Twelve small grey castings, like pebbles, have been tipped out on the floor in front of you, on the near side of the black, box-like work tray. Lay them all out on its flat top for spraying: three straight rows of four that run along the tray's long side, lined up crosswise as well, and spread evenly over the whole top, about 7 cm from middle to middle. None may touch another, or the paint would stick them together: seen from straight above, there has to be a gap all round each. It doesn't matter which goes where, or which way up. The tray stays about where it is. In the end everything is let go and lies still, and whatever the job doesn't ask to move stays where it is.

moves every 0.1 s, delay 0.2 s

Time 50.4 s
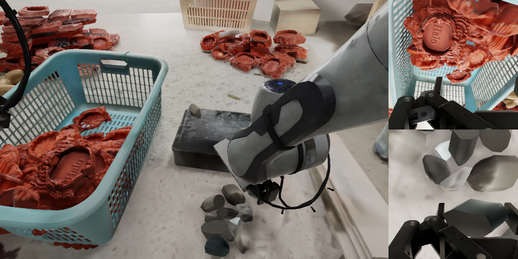C541 R541656360499600500460499591075e570510282 L415574334496588547400500493088e438531186

R510486496
R510495497499501497490
R510497499499501496490
R509496501500501496490
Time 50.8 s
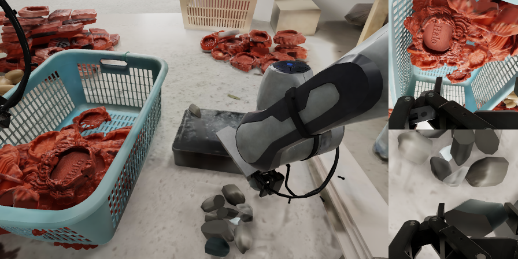C541 R541648359497600500460499592075e577507276 L415574334496588547400500493088e438531186

R508495502500501497490
R505495502
R502495502
R500496502
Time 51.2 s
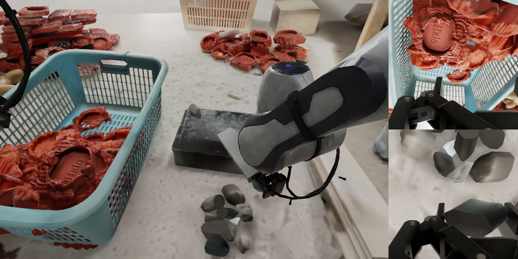C541 R543648359500600500461500592075e577506276 L415574334496588547400500493088e438531186

R499497502
R499499501
hold
hold
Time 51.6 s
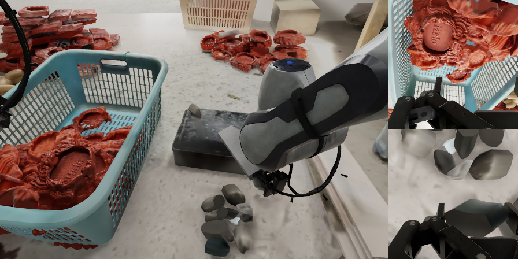C541 R543647359500600500461500592075e578506275 L415574334496588547400500493088e438531186

hold
R497496510
R494491520
R490486533
R488484542
R491491536
R490496539
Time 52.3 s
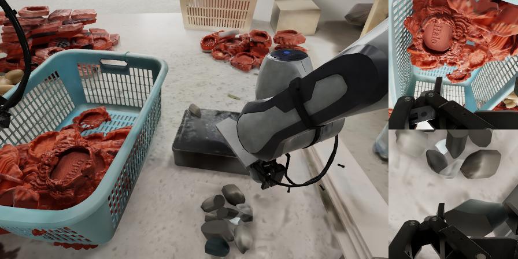C541 R542642363500600501461499592075e578506276 L415574334496588547400500493088e438531186

R488499541
R487501542
R485501547
R484502550
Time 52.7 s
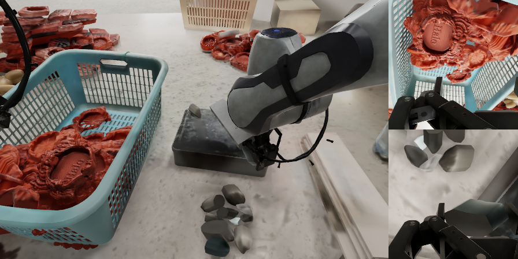C541 R539637373501600502461499592075e575508279 L415574334496588547400500493088e438531186

R482503553498499502490
R485507541498498502490
R483510542498497502490
R482512543498495503490
